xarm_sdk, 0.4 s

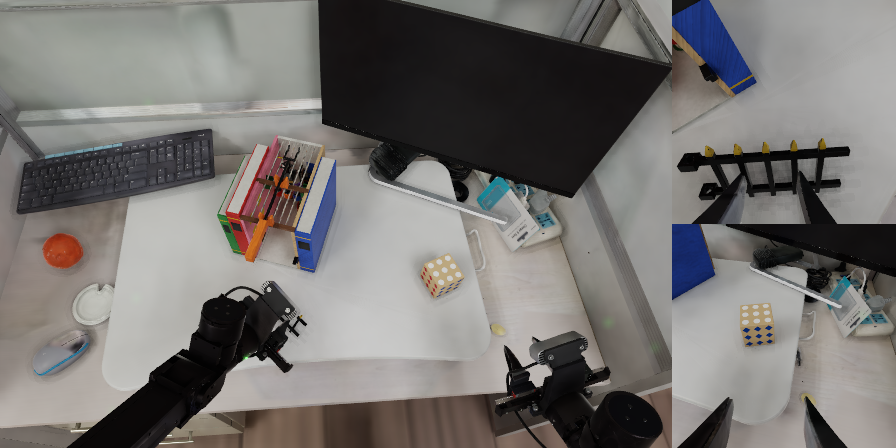R 205 -275 141, 88 20 -42, 22 -97 0, 46. L 307 116 49, 57 -49 -66, -72 -68 -13, 36. Camera 38 24 851, 49 -2 -87, -4 -100 0
right.set_servo_cartesian([205.4, -274.6, 141.3, 179.8, -64.9, 13.2])
right.set_gripper_position(452)
left.set_servo_cartesian([307.2, 116.3, 48.6, -168.7, -47.8, -55.4])
left.set_gripper_position(352)

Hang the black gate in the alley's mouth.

right.set_servo_cartesian([205.2, -274.4, 141.1, 179.8, -64.9, 13.2])
right.set_gripper_position(449)
left.set_servo_cartesian([338.1, 139.4, 64.7, -170.4, -70.3, -47.4])
left.set_gripper_position(245)
